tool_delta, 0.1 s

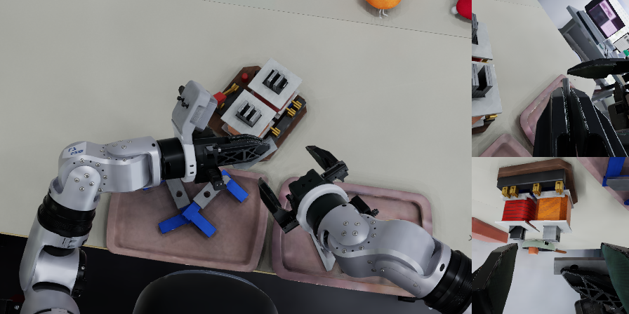R 66 789 187, -35 67 65, -83 10 -55, 68. L 31 776 212, 94 25 21, 33 -71 -62, 5. Camera 916, 0 97 25, 100 0 0

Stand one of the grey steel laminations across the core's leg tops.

R519473503496507506499 L510498496511499510495
